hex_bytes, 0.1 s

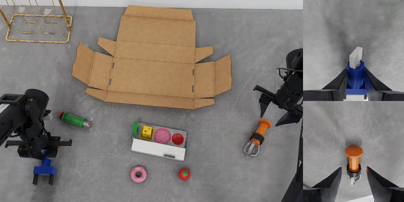R 362 783 342, -16 96 -23, 83 0 -56, 44. L -288 814 231, 2 98 -19, 100 -2 -2, 26. Camera 853, 1 89 45, 100 -1 0

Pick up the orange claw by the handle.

8008008008008008007D380F8078248067F9805FFF
